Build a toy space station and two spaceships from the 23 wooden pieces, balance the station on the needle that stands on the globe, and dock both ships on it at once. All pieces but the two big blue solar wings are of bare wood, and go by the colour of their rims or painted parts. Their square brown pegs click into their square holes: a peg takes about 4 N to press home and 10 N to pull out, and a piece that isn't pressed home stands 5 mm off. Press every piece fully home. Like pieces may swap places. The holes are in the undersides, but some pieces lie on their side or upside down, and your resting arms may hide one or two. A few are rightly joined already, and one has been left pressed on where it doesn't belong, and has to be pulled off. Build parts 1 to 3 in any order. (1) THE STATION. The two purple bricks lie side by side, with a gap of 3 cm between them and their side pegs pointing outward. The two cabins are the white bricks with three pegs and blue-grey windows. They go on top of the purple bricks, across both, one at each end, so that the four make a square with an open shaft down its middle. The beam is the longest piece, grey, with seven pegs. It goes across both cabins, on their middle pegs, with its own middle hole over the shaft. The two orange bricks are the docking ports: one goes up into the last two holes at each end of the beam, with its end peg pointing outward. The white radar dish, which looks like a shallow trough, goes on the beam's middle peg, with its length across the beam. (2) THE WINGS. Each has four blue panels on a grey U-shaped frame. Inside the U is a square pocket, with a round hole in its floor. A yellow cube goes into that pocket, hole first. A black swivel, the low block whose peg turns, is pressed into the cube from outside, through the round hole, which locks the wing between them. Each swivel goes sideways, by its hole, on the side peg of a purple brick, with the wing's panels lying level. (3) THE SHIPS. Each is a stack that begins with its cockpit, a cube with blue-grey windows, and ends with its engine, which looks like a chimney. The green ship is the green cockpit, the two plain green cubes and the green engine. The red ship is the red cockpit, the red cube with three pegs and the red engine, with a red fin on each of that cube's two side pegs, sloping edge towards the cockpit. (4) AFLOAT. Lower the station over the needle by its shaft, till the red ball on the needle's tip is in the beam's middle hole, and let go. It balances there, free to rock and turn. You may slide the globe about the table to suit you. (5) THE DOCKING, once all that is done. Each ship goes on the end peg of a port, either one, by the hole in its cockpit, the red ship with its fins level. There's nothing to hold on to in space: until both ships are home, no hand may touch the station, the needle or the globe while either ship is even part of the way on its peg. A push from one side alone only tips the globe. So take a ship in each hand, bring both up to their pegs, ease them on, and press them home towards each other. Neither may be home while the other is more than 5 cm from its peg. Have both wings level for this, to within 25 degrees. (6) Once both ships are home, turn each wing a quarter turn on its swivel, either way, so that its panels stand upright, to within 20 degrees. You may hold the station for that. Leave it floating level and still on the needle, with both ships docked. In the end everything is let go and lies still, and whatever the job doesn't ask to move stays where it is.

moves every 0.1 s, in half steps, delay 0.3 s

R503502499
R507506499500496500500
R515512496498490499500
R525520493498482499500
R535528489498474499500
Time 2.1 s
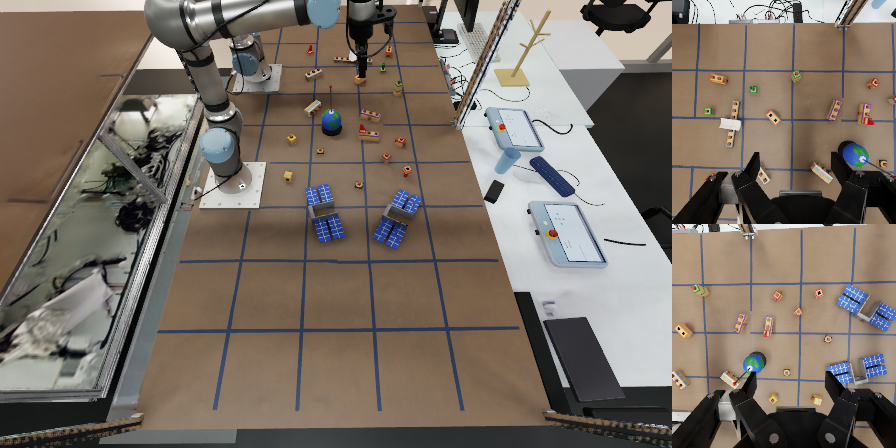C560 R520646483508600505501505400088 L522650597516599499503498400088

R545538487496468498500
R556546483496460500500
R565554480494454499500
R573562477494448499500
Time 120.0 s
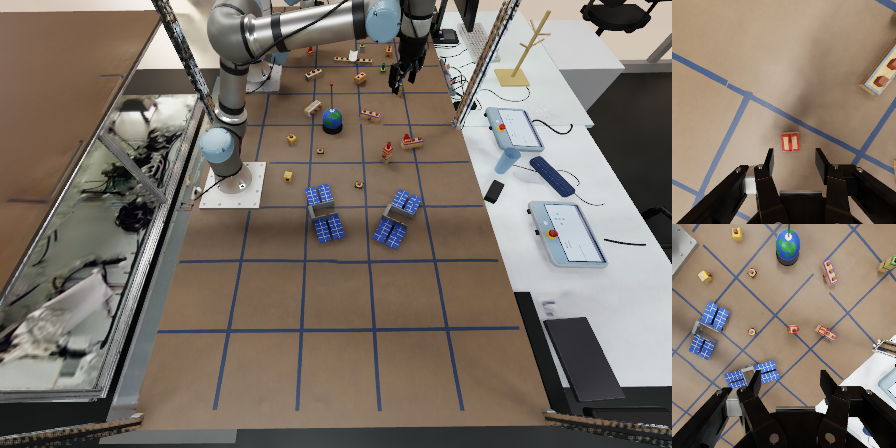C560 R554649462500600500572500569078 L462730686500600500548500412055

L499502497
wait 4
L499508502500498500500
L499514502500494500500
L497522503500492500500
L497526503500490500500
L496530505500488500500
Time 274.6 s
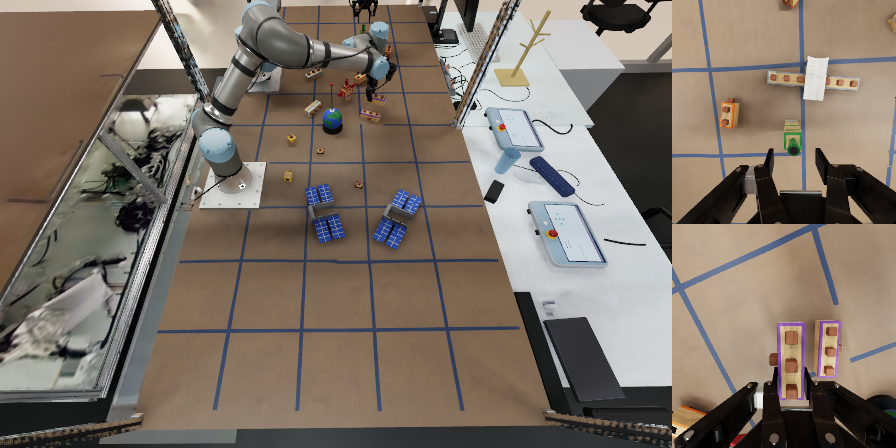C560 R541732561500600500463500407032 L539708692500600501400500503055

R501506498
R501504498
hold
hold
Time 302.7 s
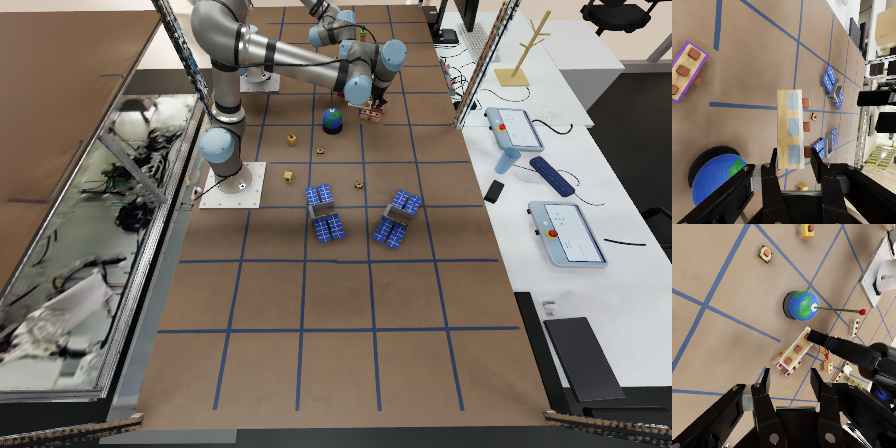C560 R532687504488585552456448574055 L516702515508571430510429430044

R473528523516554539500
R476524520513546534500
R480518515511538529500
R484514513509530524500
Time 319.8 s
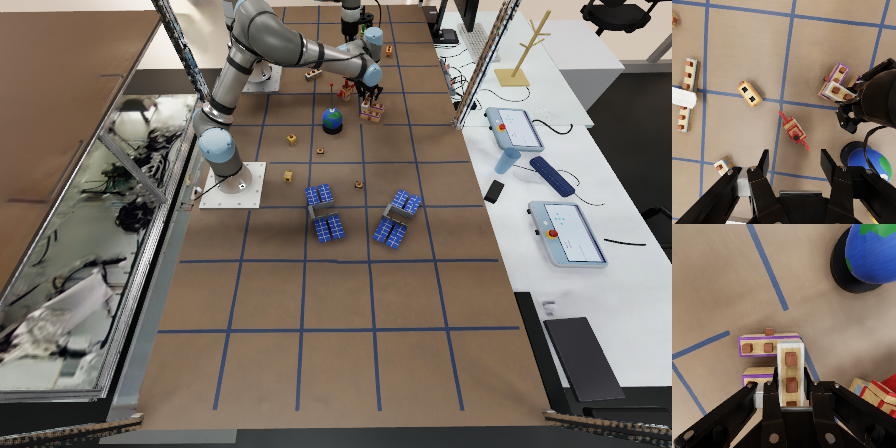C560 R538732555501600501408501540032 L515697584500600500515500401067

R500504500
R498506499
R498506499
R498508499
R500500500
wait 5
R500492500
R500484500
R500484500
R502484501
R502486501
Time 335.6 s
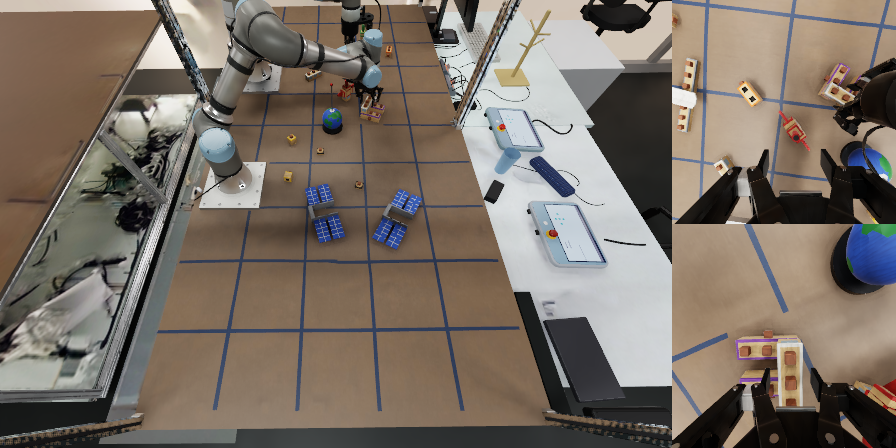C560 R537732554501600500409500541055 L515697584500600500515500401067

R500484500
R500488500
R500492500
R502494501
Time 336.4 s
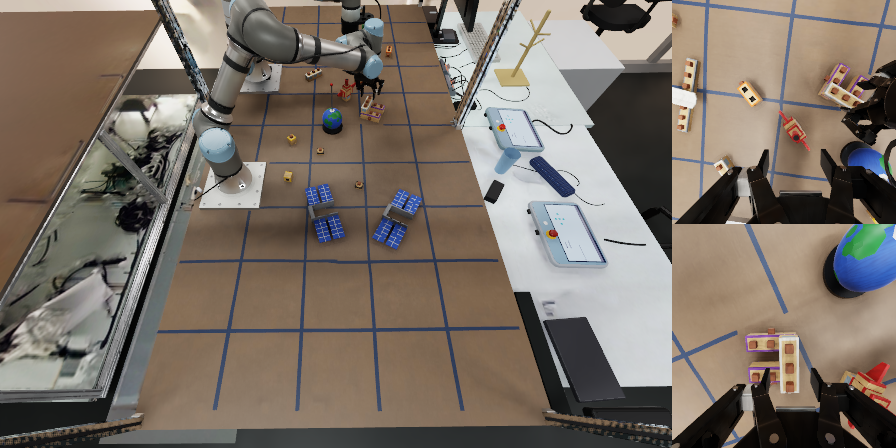C560 R537724554501600501409501541055 L515697584500600500515500401067

hold
R498504499
R498504499
R498504499
R498504499
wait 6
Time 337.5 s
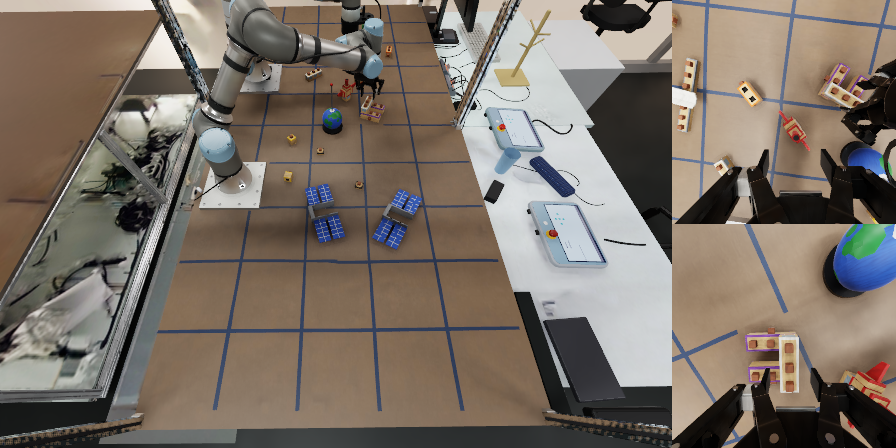C560 R537724554501600501409501541055 L515697584500600500515500401067

hold
L495506511
L482520540500492500500
L461544584500482500500
L433570628500470500500
L402596665500460500500
L368616683500452500500
L389596644500460500500
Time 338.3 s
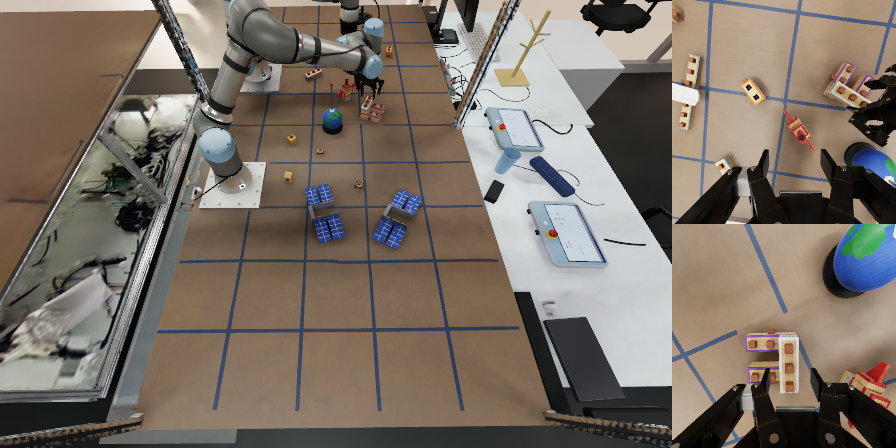C560 R537724554501600501409501541055 L513699588500600500518500402067

L368604639500458500500
L351610627500456500500
L333616617500452500500
L327616601500452500500
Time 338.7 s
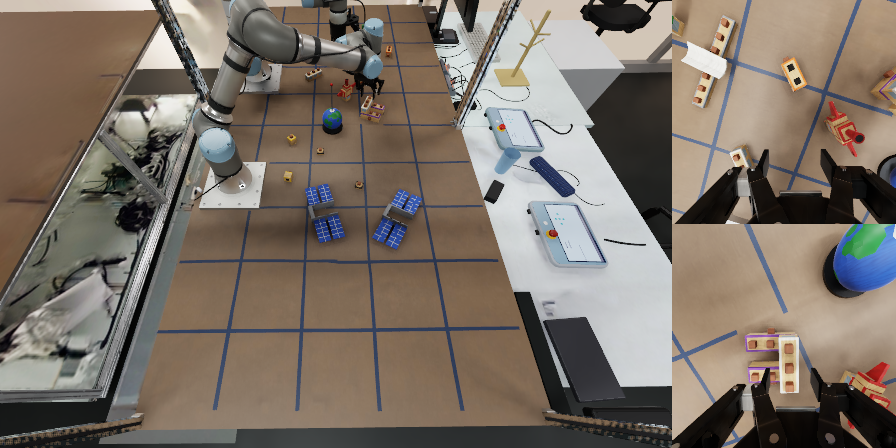C560 R537724554501600501409501541055 L501711608500600500535500406067

L343604575500458500500
L375580550500468500500
L417554529500478500500
L452530514500488500500
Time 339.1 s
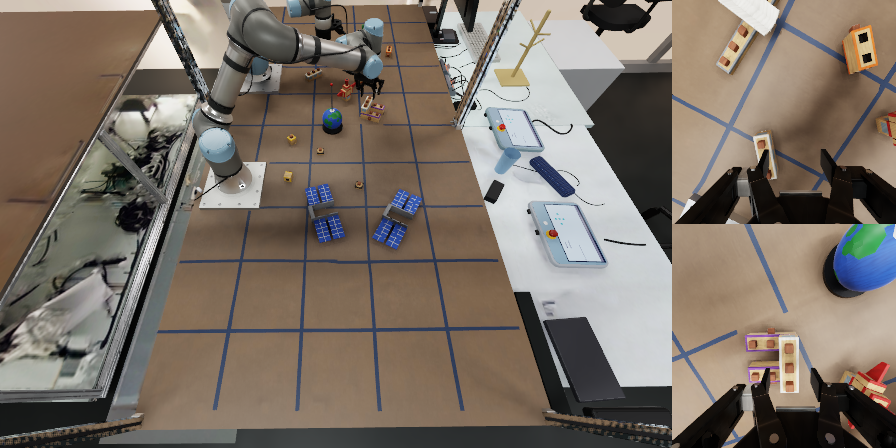C560 R537724554501600501409501541055 L482724623500600500552500414067

L475516507500494500500
L488508502
L495504502
hold
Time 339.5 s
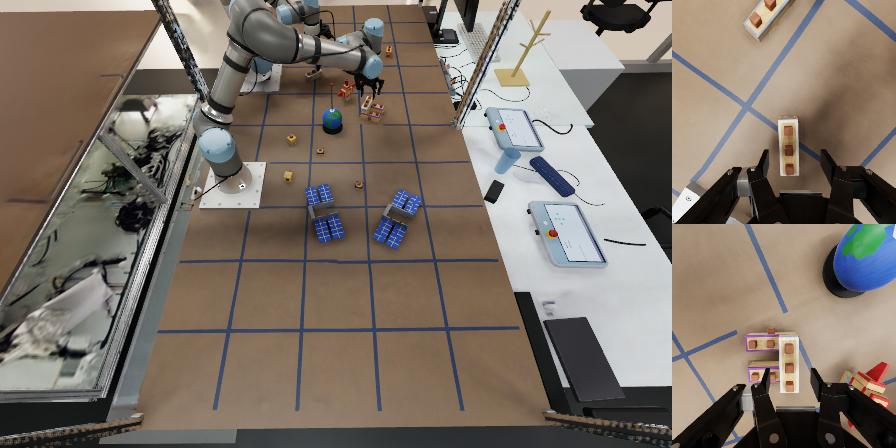C560 R537724554501600501409501541055 L470732627500600500561500421067

hold
hold
hold
hold
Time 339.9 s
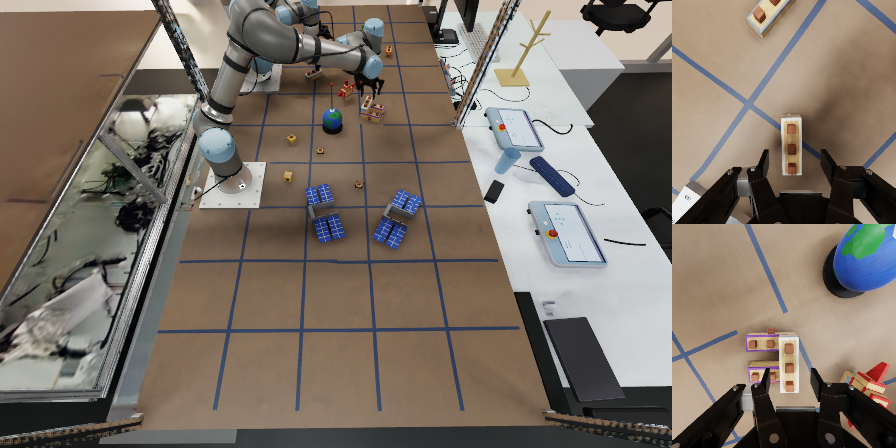C560 R537724554501600501409501541055 L469732628500600500561500421067

L498508499500498500491
L498516499500498500491
L496524500500498500491
L494530499
L494536499
L496538500
L498538499
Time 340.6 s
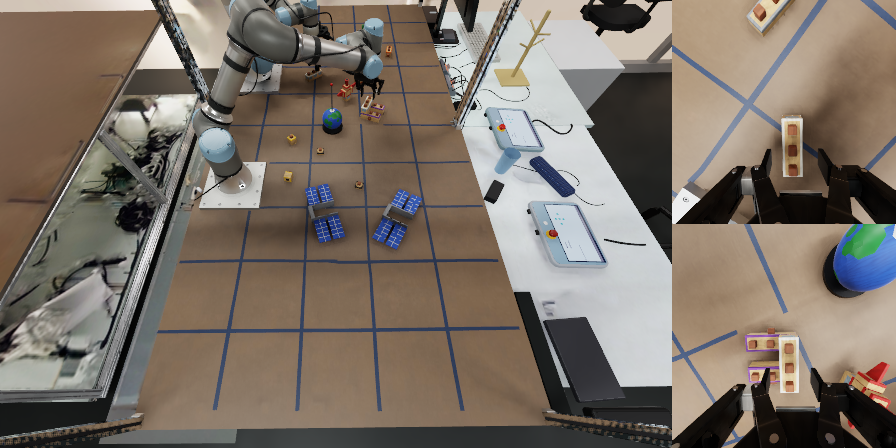C560 R537724554501600501409501541055 L469734628500600500562500421059

L498538499
L498534499
L498532499
L498526499
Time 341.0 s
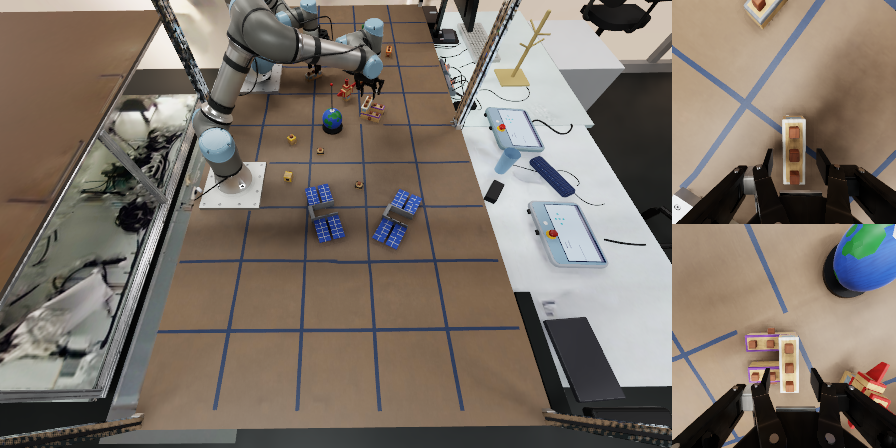C560 R537724554501600501409501541055 L468738628500600500562500422058

L500522500
L500516500
L500512500
L500508500500500500460
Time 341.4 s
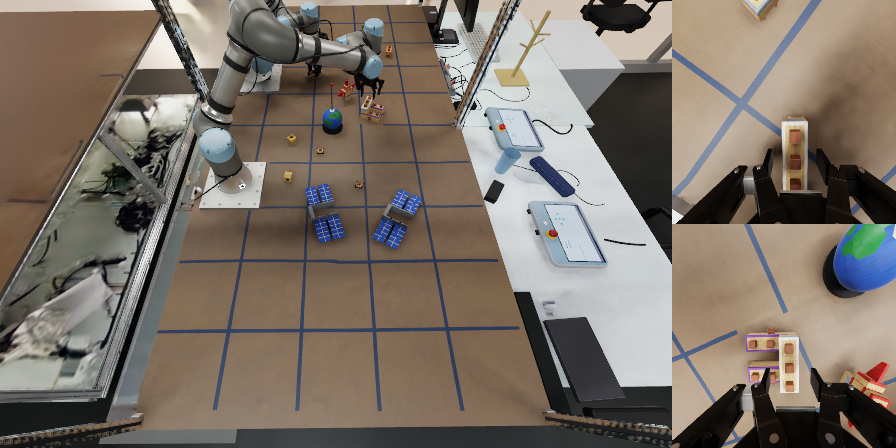C560 R537724554501600501409501541055 L468742628500600500562500422058

L500504500500500500460
L498502499500500500460
hold
L498500499500500500460
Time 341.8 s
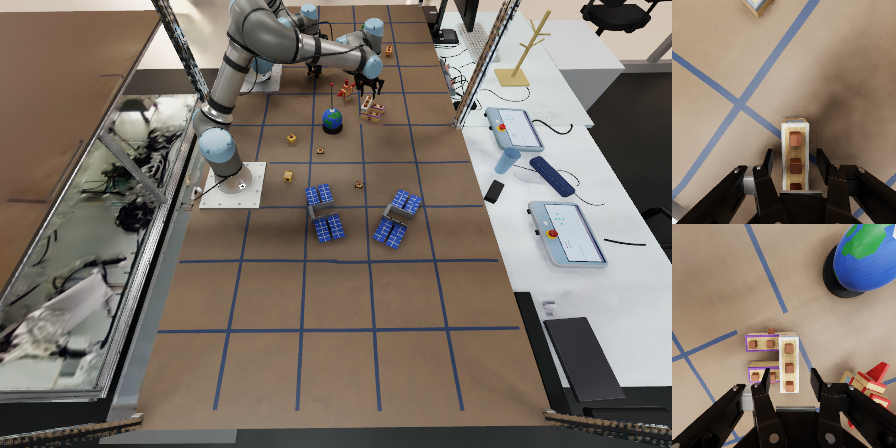C560 R537724554501600501409501541055 L468743628500600500562500422058

L500500500500500500468
L500500500500500500468
L500500500500500500468
hold
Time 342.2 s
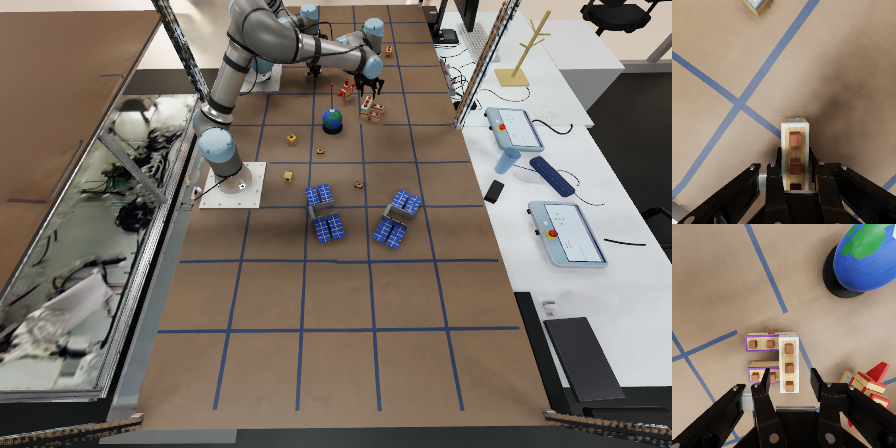C560 R537724554501600501409501541055 L468744628500600500562500422032

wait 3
L500460500
L500420500
L500422500
L502436501
L500460500
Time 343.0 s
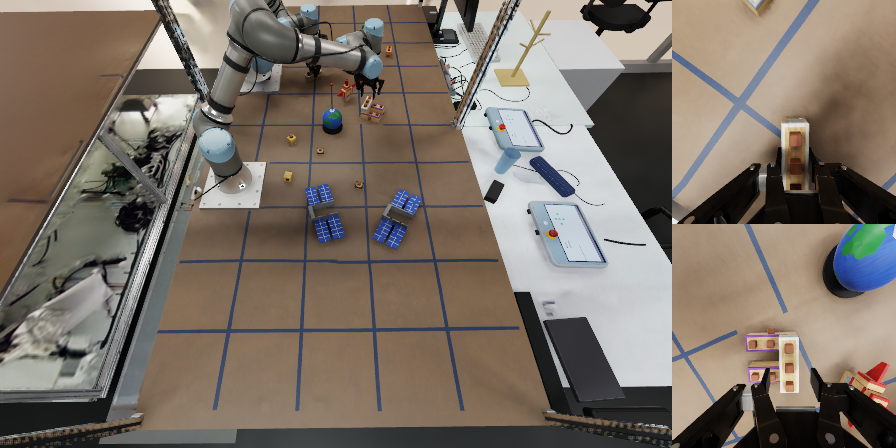C560 R537724554501600501409501541055 L468743628500600500562500422032

L502478501
L502488501
L502492501
L502496501
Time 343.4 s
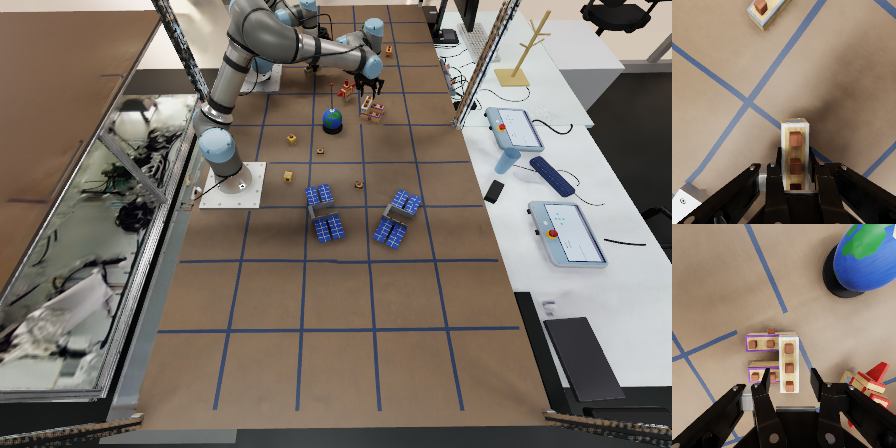C560 R537724554501600501409501541055 L468735628500600500562500422032

hold
hold
hold
hold
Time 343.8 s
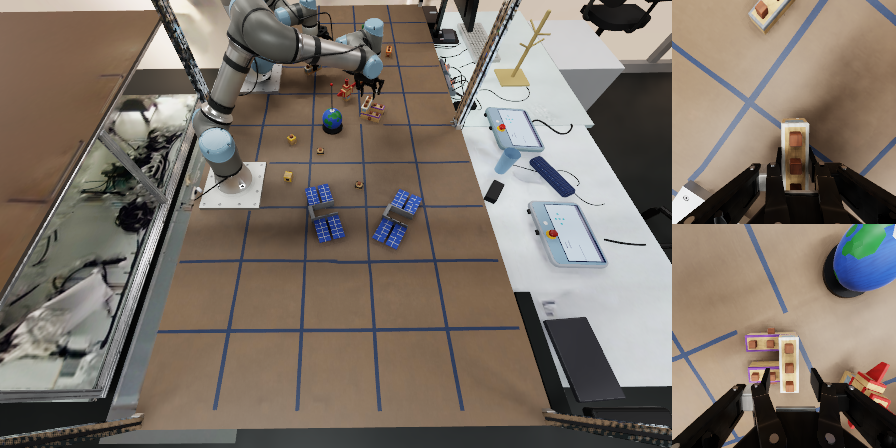C560 R537724554501600501409501541055 L468734628500600500562500422032

R510488467
R528462381
R541428267
R533432283
R521412206499500502500
R509434275
R489426225
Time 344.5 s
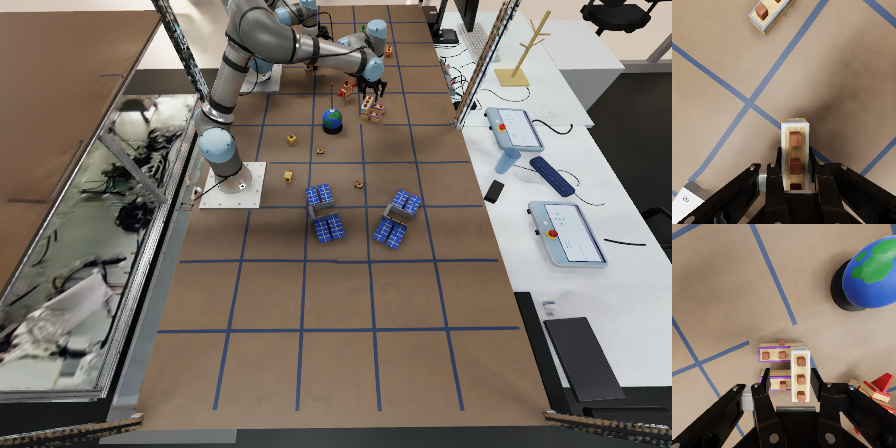C560 R540720542501600501409501541055 L468734628500600500562500422032

R485444293
R467444274
R463454309499500502500
R468466357
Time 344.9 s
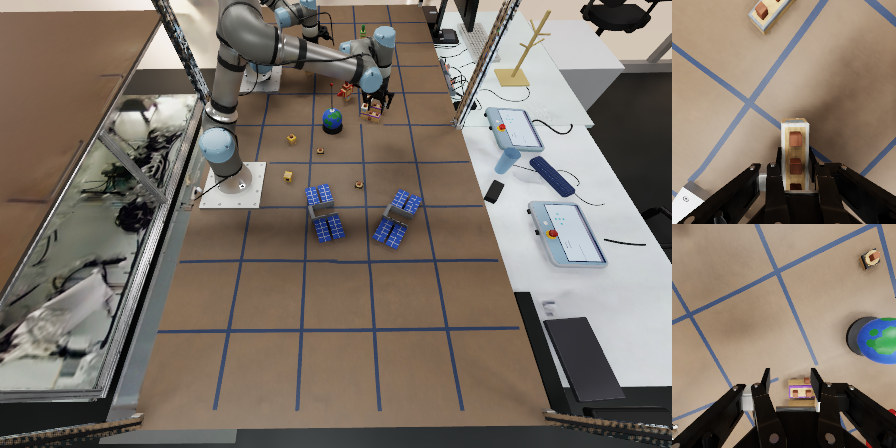C560 R542711511501600500409500541055 L468734628500600500562500422032

R476478409
R485488450
R493494475
R496498489
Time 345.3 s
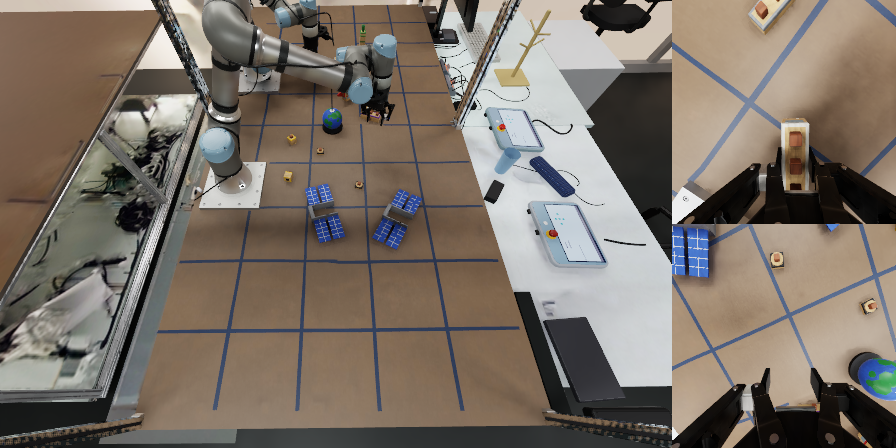C560 R539705487500600500409500541055 L468734628500600500562500422032

hold
R501502507
R502502510
R502502510
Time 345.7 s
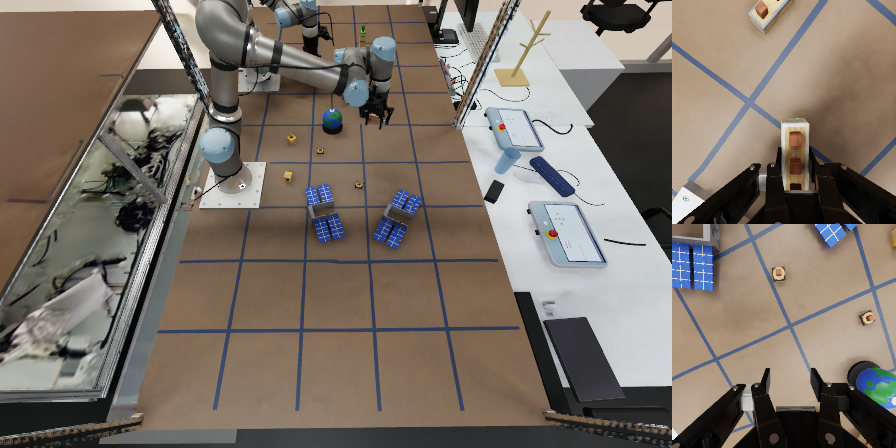C560 R537704482500600500409500541055 L468734628500600500562500422032

R503502508
R504502506
R503502503
hold
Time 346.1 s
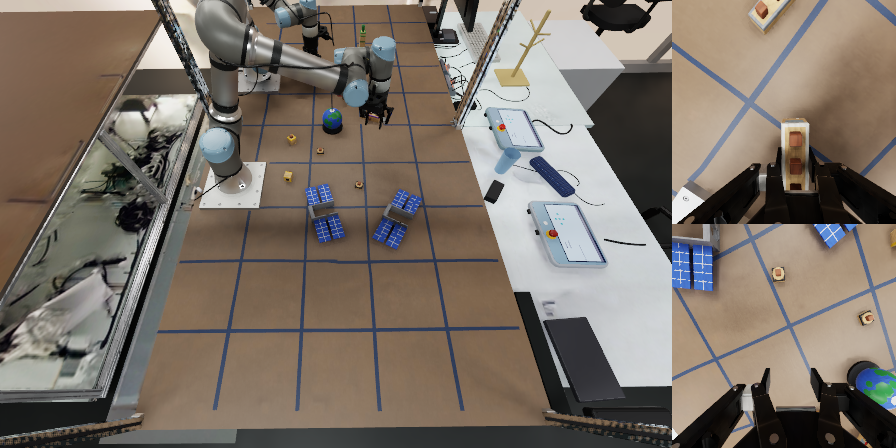C560 R537704482500600500409500541055 L468734628500600500562500422032

hold
hold
hold
L500460500
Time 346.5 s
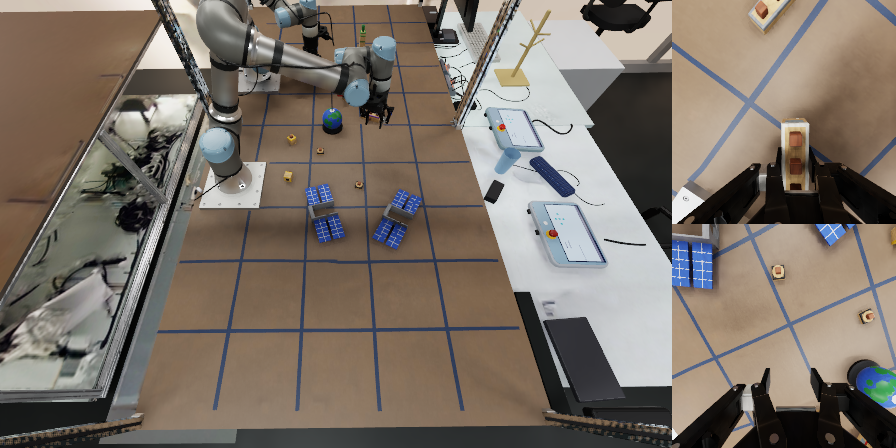C560 R537704483500600500409500541055 L468734628500600500562500422032

L500420500
L500382500
L500356500
L498344499
L498338499
L498374499
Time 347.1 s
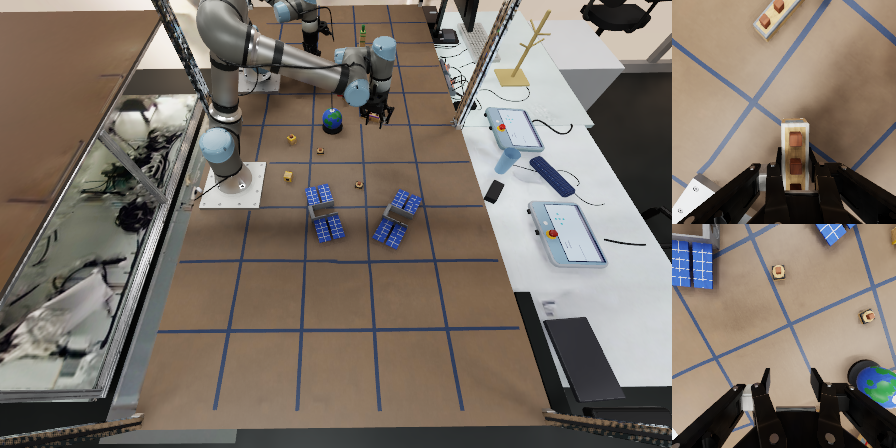C560 R537704483500600500409500541055 L468726628500600500562500422032

L497414497
L497450497
L499476497
L500488500
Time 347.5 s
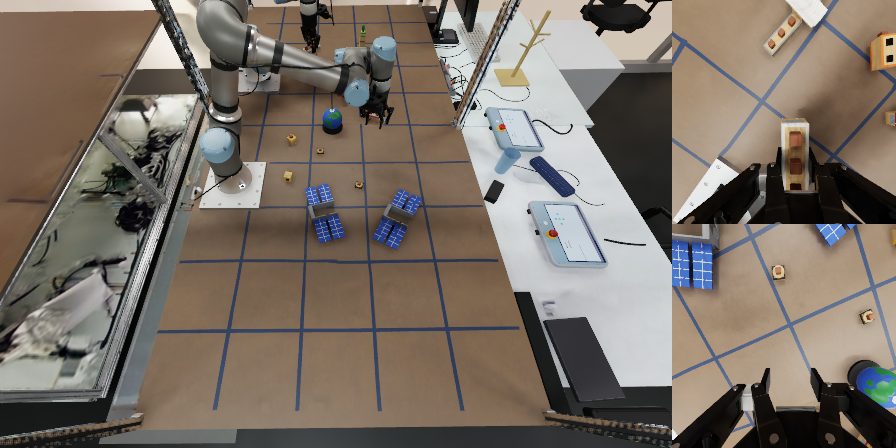C560 R537704483500600500409500541055 L468708628500600500562500422032

L500494500
hold
hold
hold
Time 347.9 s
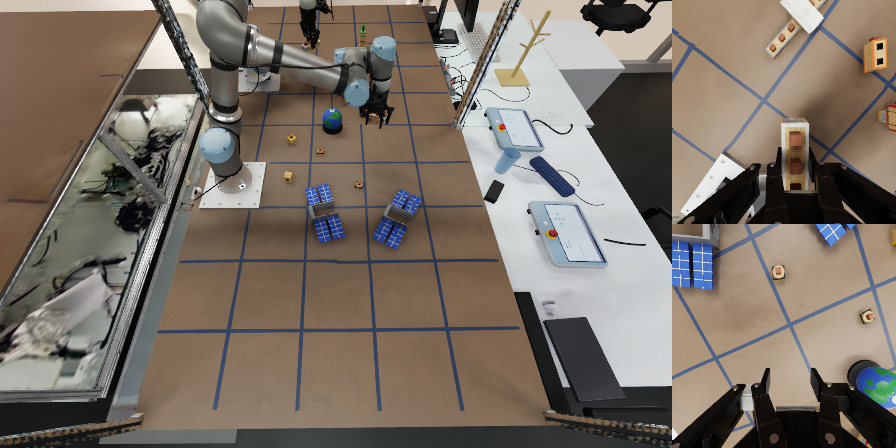C560 R537704483500600500409500541055 L468704628500600500562500422032

hold
L506500501
L523494497500496500490
L551484494500492500490
L585474485500486500490
L622468475500482500490
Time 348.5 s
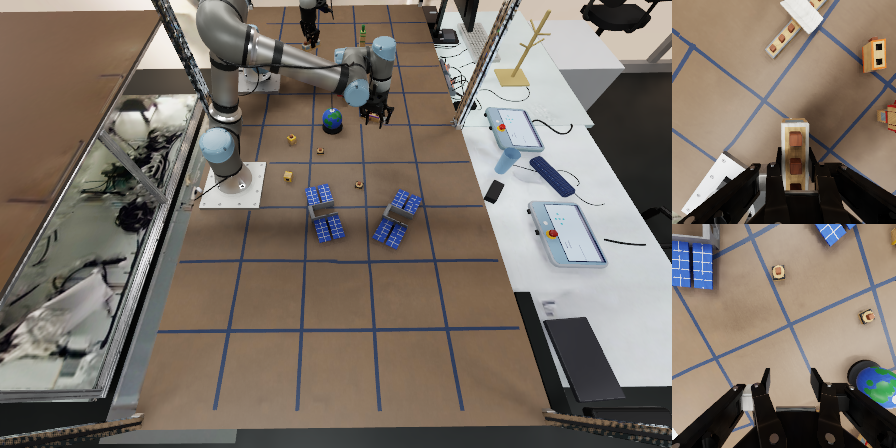C560 R537704483500600500409500541055 L468703628500600500562500422032

L658466458500478500490
L691472437500474500490
L718486410500470500490
L738504379500466500490
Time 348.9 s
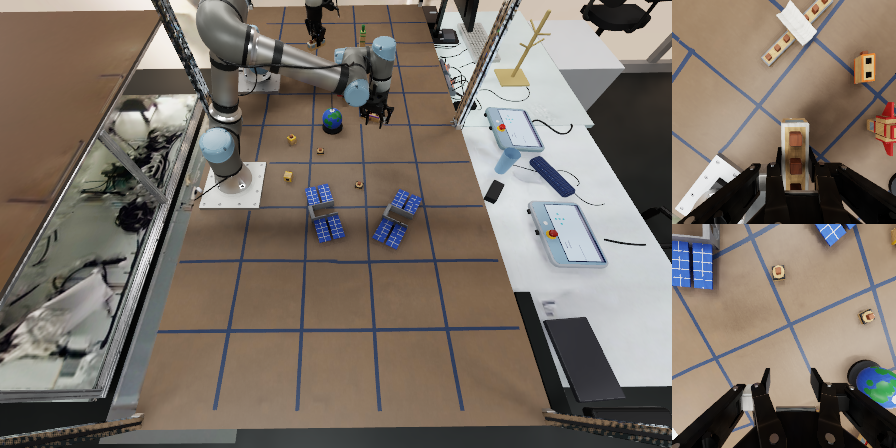C560 R537704483500600500409500541055 L477701626500600500566500425032

L687510396500474500490
L692530370500472500490
L693550342500472500490
L652546367500478500490
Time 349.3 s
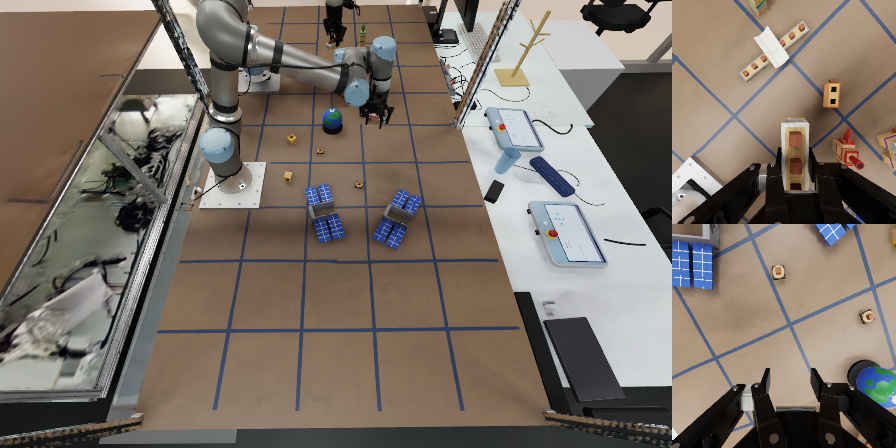C560 R537704483500600500409500541055 L502698617500600500574500433032

L658564338500476500490
L654584312500474500490
L620570345500478500490
L618588320500476500490
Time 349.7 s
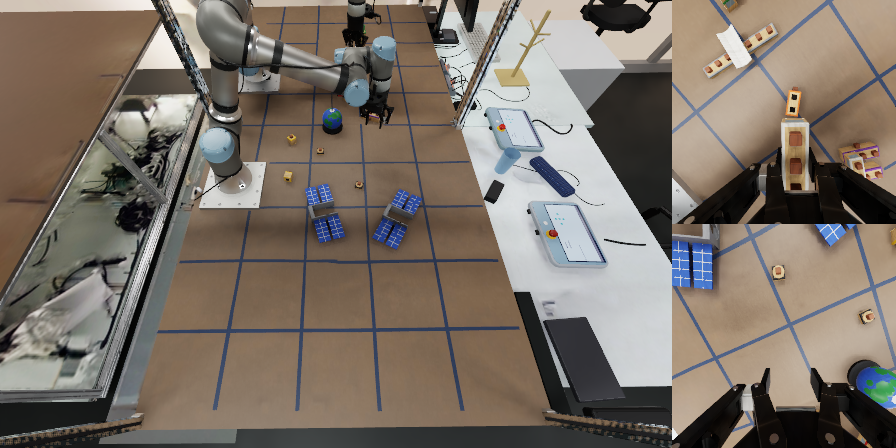C560 R537704483500600500409500541055 L524702601500600500581500442032

L605600308500476500490
L596610295500476500490
L580614297500478500490
L560604321500482500490
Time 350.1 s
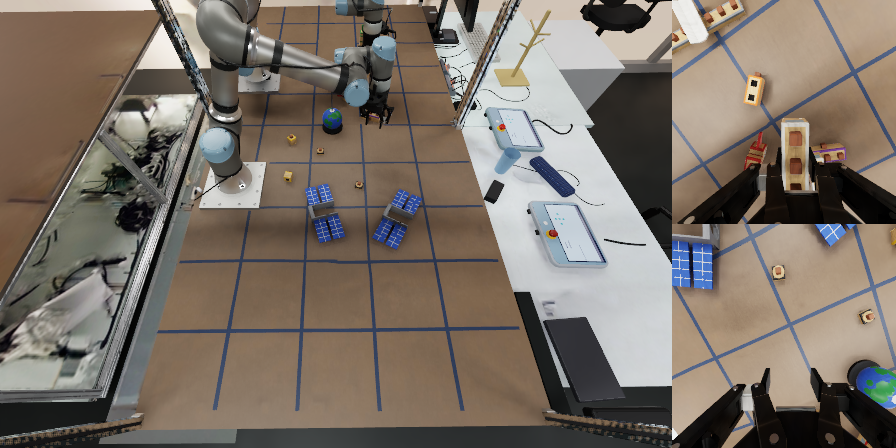C560 R537704483500600500409500541055 L540711581500600500587500450032

L540582363500486500490
L524556410500490500490
L512534446
L506518472
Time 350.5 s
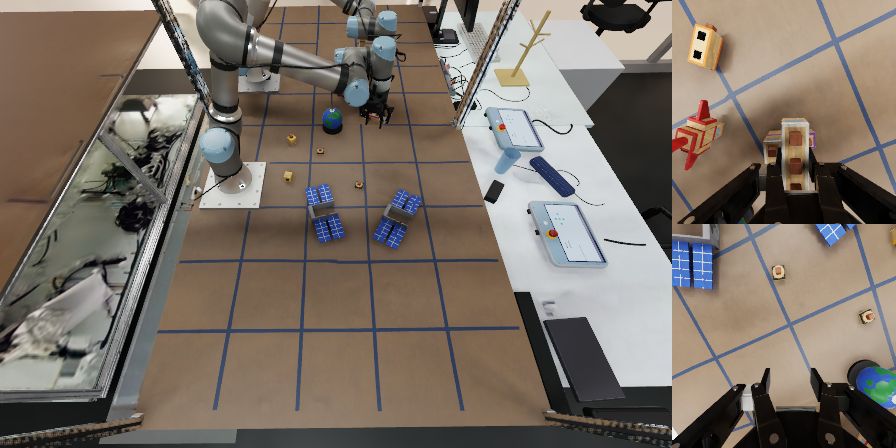C560 R537704483500600500409500541055 L551723558500600500591500458032

L503510488
L501506494
L501504498
hold
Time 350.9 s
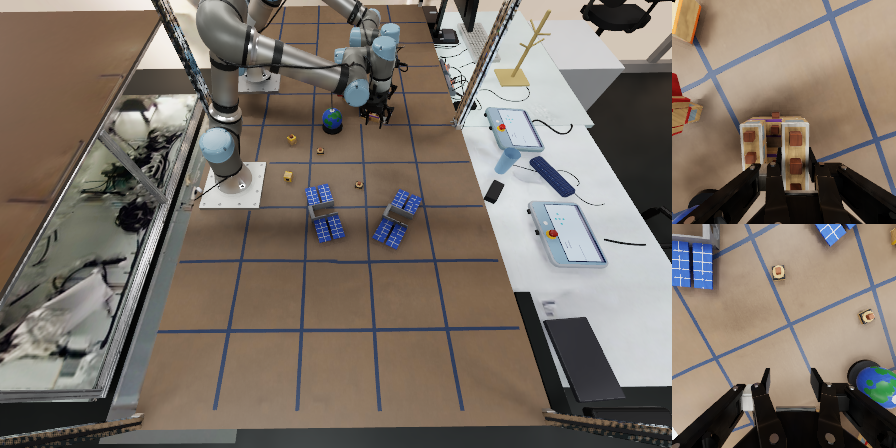C560 R537704483500600500409500541055 L553728549500600500592500461032

hold
hold
hold
hold
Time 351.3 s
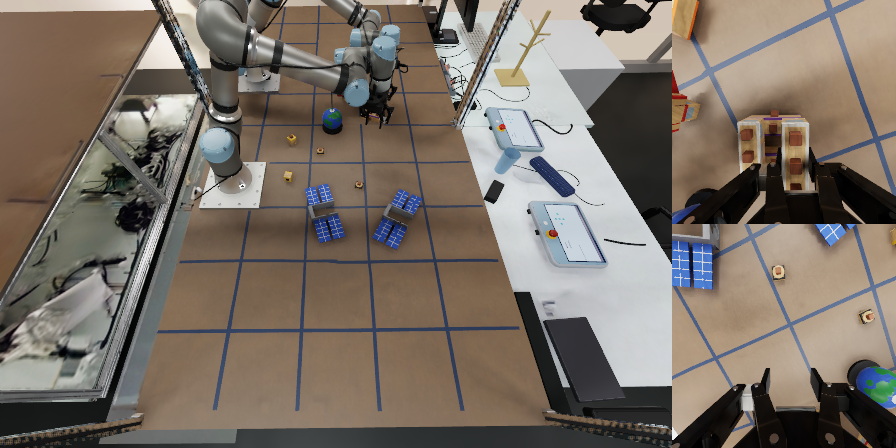C560 R537704483500600500409500541055 L553729548500600500592500462032

L498506499
L497510497
L495516496
L496520494
L494522493499500502490
L495518491
L496516494
L496514494
L497512497
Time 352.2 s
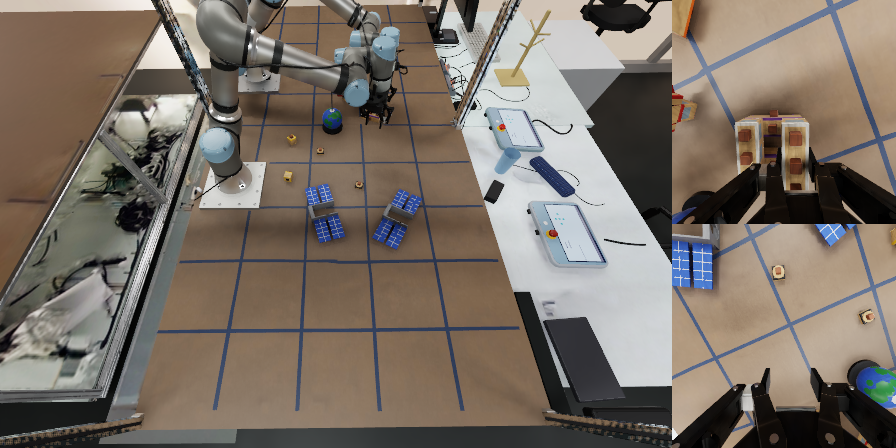C560 R537704483500600500409500541055 L553731548500600500592500461032

L497510497
L497508497
L497506497
L496506498
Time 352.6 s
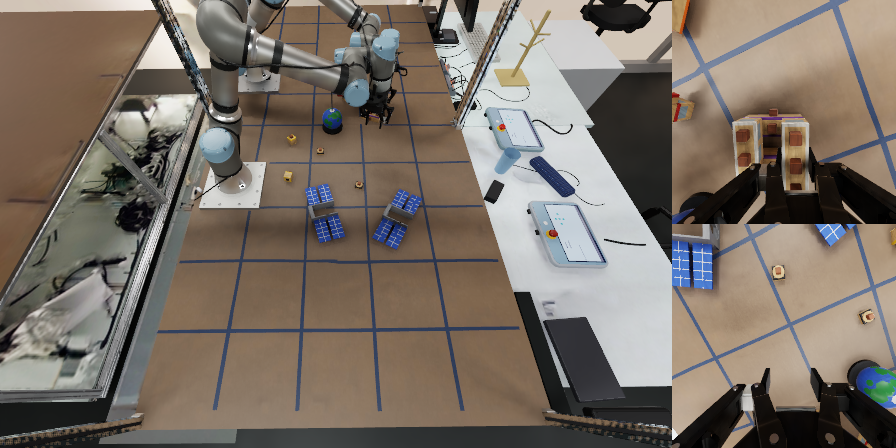C560 R537704483500600500409500541055 L553732548500600500592500461032

L498506499
L498504499
L500504500
hold
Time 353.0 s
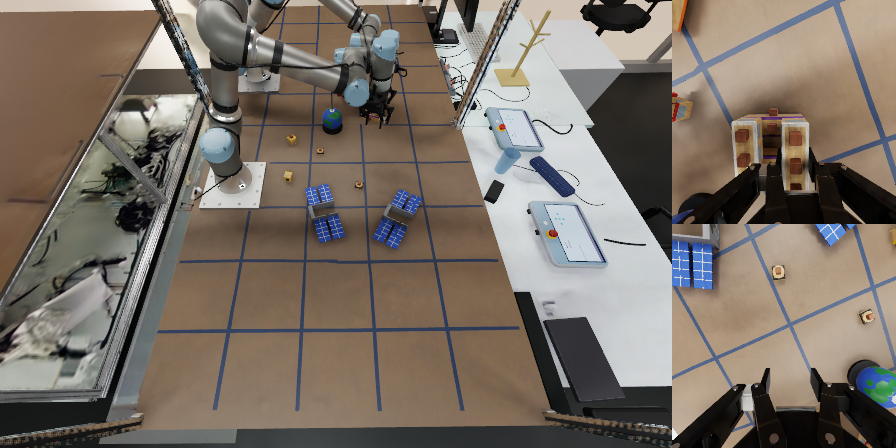C560 R537704483500600500409500541055 L552733547499600500592501461032

L500504500
hold
L500502500
L500502500
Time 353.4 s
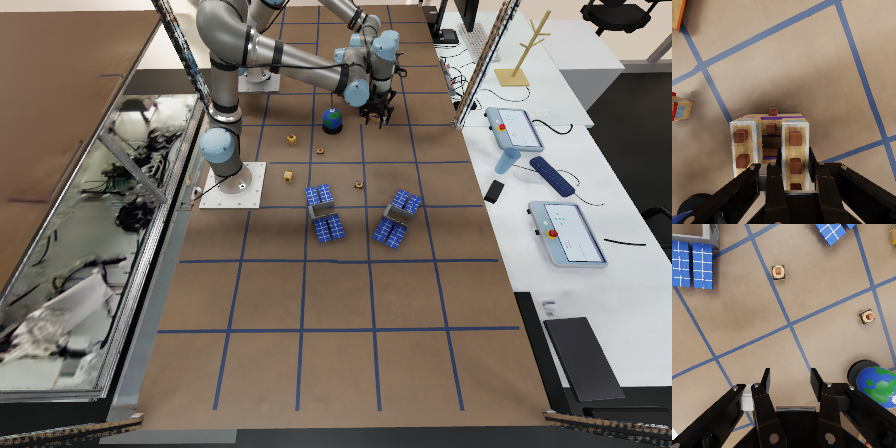C560 R537704483500600500409500541055 L552733547499600500592501462032

hold
L500504500
L500506500
L500506500
L500506500
L500506500
L500506500
L500506500
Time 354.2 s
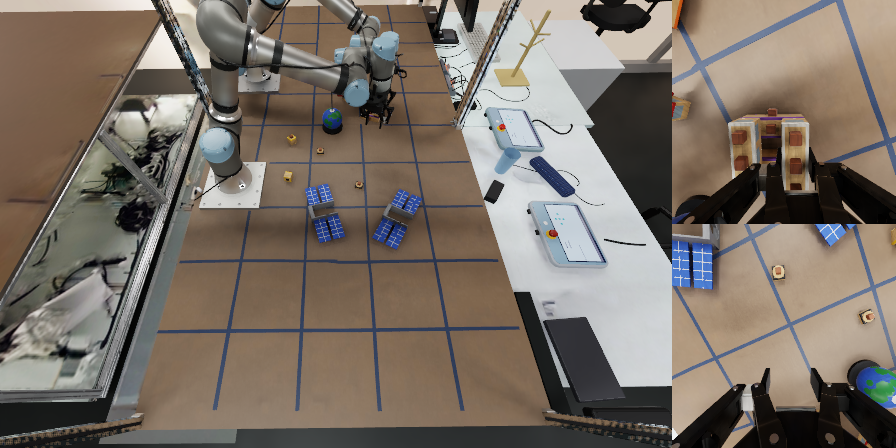C560 R537704483500600500409500541055 L552734547499600500592501462032

L500506500
L500506500
L500506500
L500506500
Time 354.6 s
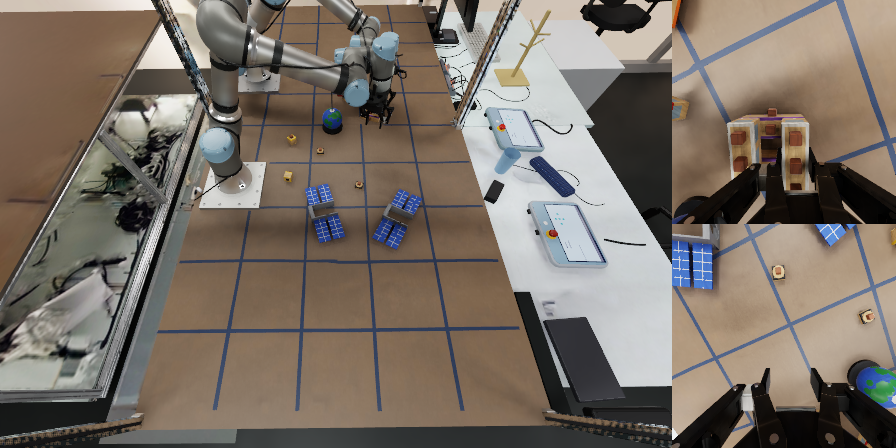C560 R537704483500600500409500541055 L552735547499600500592500462032

L500504500
hold
L500504500
hold
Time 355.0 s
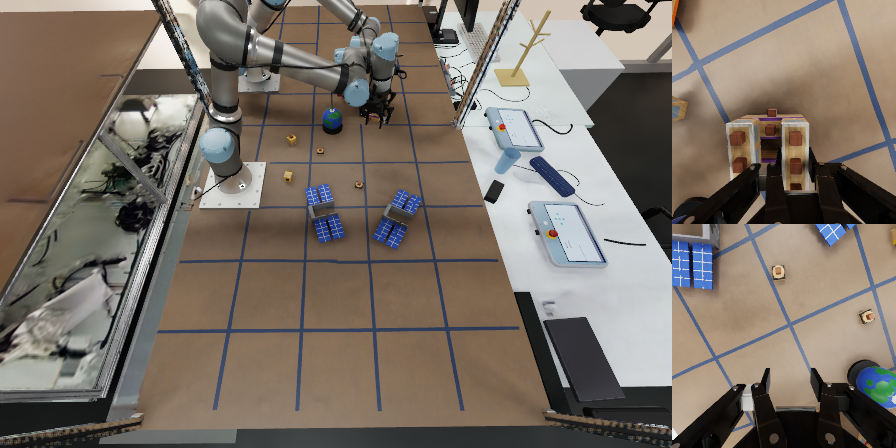C560 R537704483500600500409500541055 L552735547499600500592500462032

hold
L499502502
hold
hold
L499504502
L500500500
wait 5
L500500500500500500523
L500500500500500500523
L500500500500500500523
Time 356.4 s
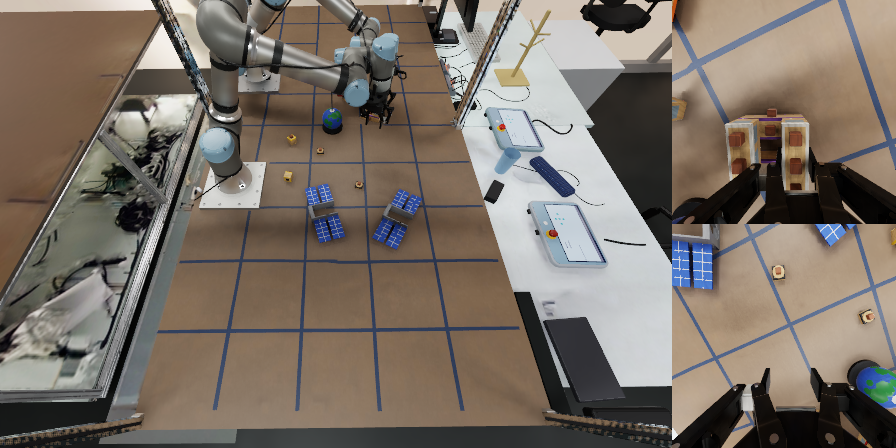C560 R537704483500600500409500541055 L552736547499600500592500462032

L500500500500500500523
L500500500500500500521
L500498500500500500506
hold
